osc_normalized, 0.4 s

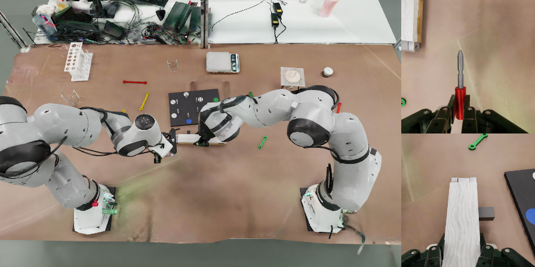R 310 56 17, -1 61 -79, 100 0 -1, 45. L 189 228 93, 2 0 -100, -99 -11 -2, 14. Camera -300 28 1286, 45 0 -89, 0 -100 0

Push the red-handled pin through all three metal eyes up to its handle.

[0.000, 0.000, -0.003, 0.001, 0.005, -0.003, 0.90, -0.009, -0.072, -0.001, 0.000, -0.001, 0.458, 0.99]
